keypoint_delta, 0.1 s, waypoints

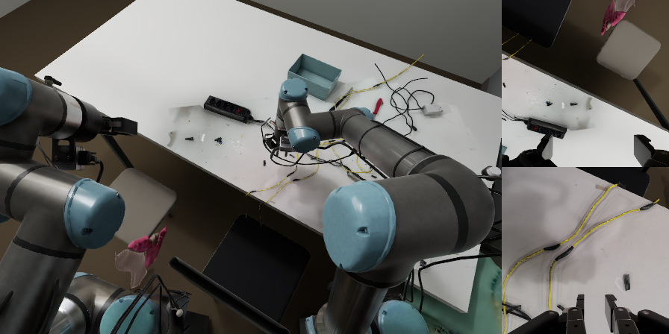R 125 870 547, 0 100 0, -99 0 10, 26. L -300 526 383, 2 88 48, -100 1 3, 88. Camera 952, 1 87 49, 100 -2 0

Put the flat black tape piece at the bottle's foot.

R444532518496500505504500495
